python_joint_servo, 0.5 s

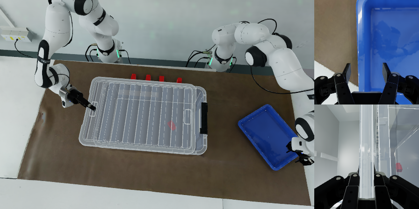R joints -16 10 -8 -139 99 88 -55, 550 -348 183, 49 87 9, 0 11 -99, 15. L joints 15 43 8 -69 -6 116 82, 690 751 59, 5 5 -100, -81 -58 -7, 59. Camera 979 30 1286, -40 -3 -92, -8 100 0
right.servo_j([-0.283, 0.172, -0.131, -2.420, 1.733, 1.537, -0.968])
right.gripper.move(0.015)
left.servo_j([0.270, 0.749, 0.145, -1.208, -0.099, 2.029, 1.430])
left.gripper.move(0.059)

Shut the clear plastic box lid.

right.servo_j([-0.282, 0.217, -0.133, -2.401, 1.731, 1.520, -0.989])
right.gripper.move(0.042)
left.servo_j([0.273, 0.784, 0.139, -1.246, -0.113, 2.121, 1.437])
left.gripper.move(0.020)
